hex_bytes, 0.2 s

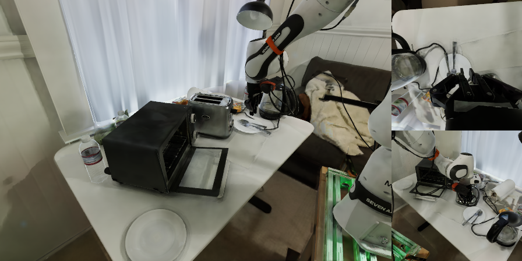R 301 431 900, 13 99 6, -70 13 -70, 22. Camera 563, 1 52 85, 100 -2 0

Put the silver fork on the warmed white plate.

7386778547597E981DC20
